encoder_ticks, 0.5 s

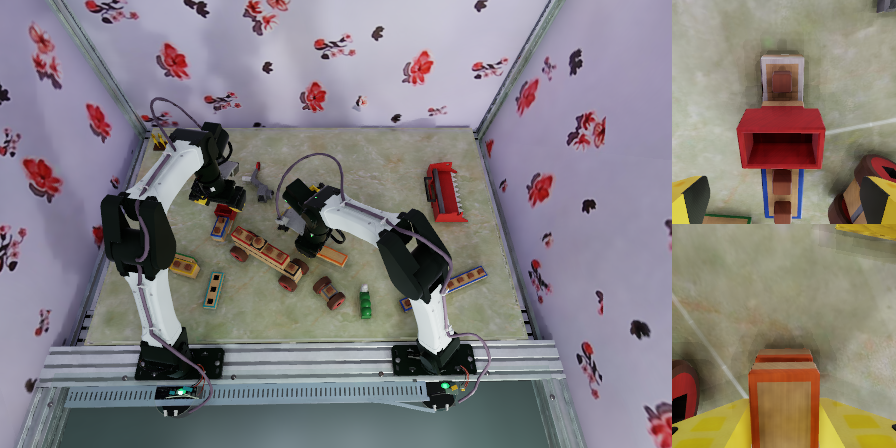R joints 44 117 87 -50 -4 -17, 295 -5 39, 7 16 -99, 88 -48 -1, 31. L joints -10 119 103 -75 -1 3, 393 238 93, -1 2 -100, -22 -98 -1, 78. Camera -121 -44 912, 48 -3 -88, -2 -100 2
2547,3380,3034,1475,2007,1853,31,1935,3402,3225,1198,2040,2079,78

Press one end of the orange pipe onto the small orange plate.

2546,3343,2951,1572,2007,1852,0,1935,3402,3225,1198,2040,2079,78
